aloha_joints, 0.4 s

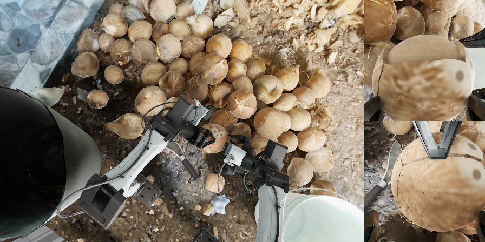R joints 18 105 74 -42 -48 -83, 324 25 255, -5 76 -65, 95 22 19, 98. L joints 2 82 54 -37 39 -12, 315 116 266, 34 -61 -71, -4 -77 64, 81. Camera 200 129 1099, 12 10 -99, 63 -78 0
[0.036, 1.436, 0.935, -0.651, 0.672, -0.202, 0.83, 0.312, 1.834, 1.284, -0.741, -0.833, -1.454, 0.99]

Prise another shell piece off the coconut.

[0.036, 1.450, 0.923, -0.659, 0.679, -0.236, 0.41, 0.313, 1.804, 1.274, -0.721, -0.819, -1.428, 1.00]
